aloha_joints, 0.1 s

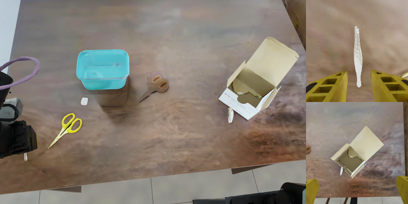R joints -12 78 97 -83 -6 -10, 280 -351 299, 45 1 -89, 0 -100 -1, 94. L joints -13 83 40 -47 0 -23, 204 263 19, 0 0 -100, 18 -98 0, 29. Camera 62 -3 547, 40 -10 -91, -12 -99 6
[-0.226, 1.448, 0.707, -0.826, 0.001, -0.405, 0.30, -0.202, 1.361, 1.695, -1.446, -0.103, -0.182, 1.00]

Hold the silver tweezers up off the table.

[-0.232, 1.476, 0.667, -0.784, 0.000, -0.411, 0.30, -0.202, 1.361, 1.695, -1.446, -0.103, -0.182, 1.00]
